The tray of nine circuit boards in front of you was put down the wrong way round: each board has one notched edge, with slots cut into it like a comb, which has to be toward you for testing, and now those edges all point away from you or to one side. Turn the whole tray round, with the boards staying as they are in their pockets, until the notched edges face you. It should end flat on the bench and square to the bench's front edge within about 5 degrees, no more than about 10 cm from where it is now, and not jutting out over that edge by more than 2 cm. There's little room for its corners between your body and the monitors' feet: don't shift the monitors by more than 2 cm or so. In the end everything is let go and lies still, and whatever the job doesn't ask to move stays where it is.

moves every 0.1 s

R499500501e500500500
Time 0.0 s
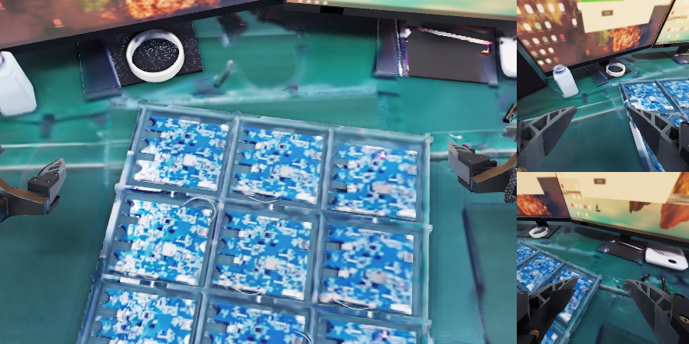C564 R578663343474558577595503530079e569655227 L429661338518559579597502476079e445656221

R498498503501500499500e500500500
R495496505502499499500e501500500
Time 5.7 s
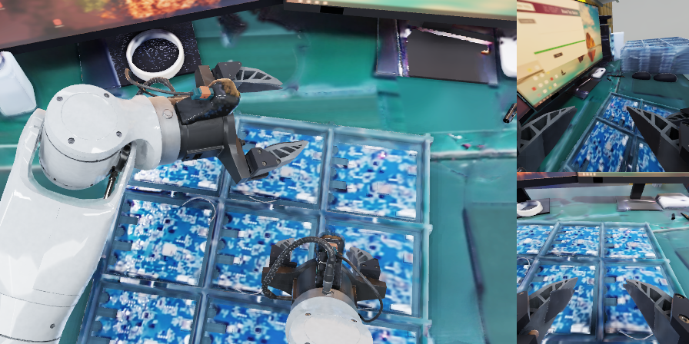C564 R525683312511569571599501485079e585651228 L517650343586541531528512405079e434646252

L546524471499525505500e487477531
L532530471498522506500e487476529
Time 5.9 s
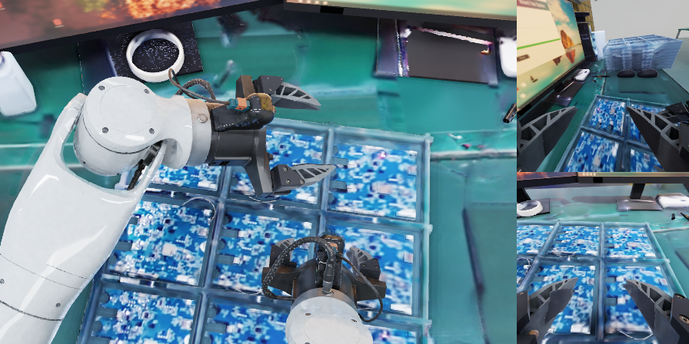C564 R525683312511569571599501485079e585651228 L526654337589543515511512401079e432641258

L519535474498518507500e486476525
L506538479497515508500e487475523
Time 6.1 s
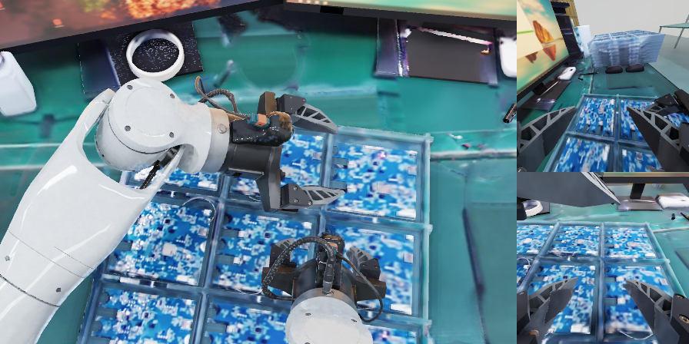C564 R525683312511569571599501485079e585651228 L530661332588547504499510401079e429637263

L495538484496512508500e488475521
L486536490496509507500e488476518
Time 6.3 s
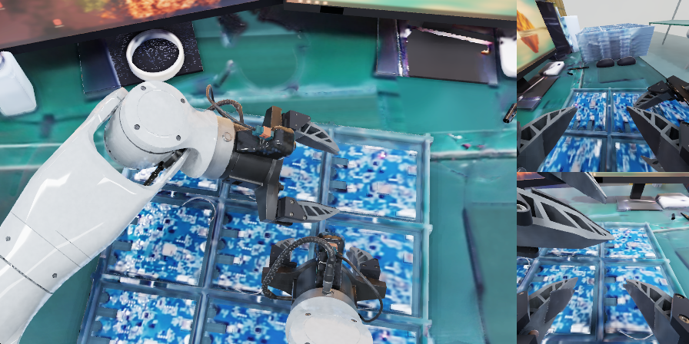C564 R525683312511569571599501485079e585651228 L529668329586551495490507401079e427632267

L480534494497506507500e489477515
L475531499497504507500e489479512
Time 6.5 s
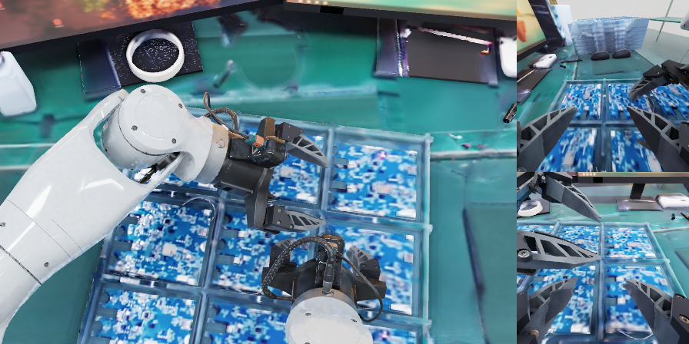C564 R525683312511569571599501485079e585651228 L525674328584554491486504401079e424627270

L473526501497503507500e491481510
L474521503498501506500e492483508
